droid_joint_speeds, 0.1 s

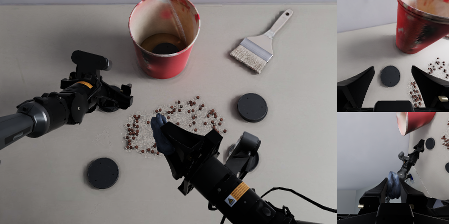R joints 73 70 -25 43 -47 79, 200 -3 286, 72 70 -3, -26 22 -94, 27. L joints -23 106 -49 -20 -7 14, 404 138 83, 67 -23 -71, -30 -95 3, 93. Camera -2 -8 850, 40 1 -92, 0 -100 -1

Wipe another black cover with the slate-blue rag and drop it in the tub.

[0.19, 0.03, -0.06, 0.44, -0.13, -0.11, 1.00, 0.02, 0.05, 0.03, 0.15, -0.07, -0.13, 0.06]
